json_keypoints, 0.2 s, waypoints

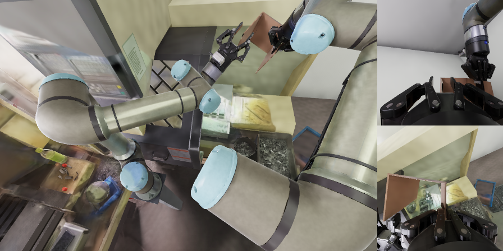R 515 -252 636, 50 13 -86, -29 -91 -30, 4. L 536 -127 698, 59 -59 55, -45 -81 -38, 52. Camera -116 -78 997, 53 21 -82, 22 -97 -11
{"right": {"points": [455.4, -267.5, 739.2, 518.6, -241.3, 639.9, 511.8, -263.0, 632.7]}, "left": {"points": [465.3, -56.4, 631.5, 520.0, -156.1, 684.2, 552.2, -97.6, 711.9]}}

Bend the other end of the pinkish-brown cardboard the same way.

{"right": {"points": [455.5, -267.5, 739.2, 518.1, -243.1, 639.4, 512.4, -261.3, 633.3]}, "left": {"points": [443.1, -35.4, 662.4, 497.9, -135.1, 714.9, 530.1, -76.7, 742.6]}}
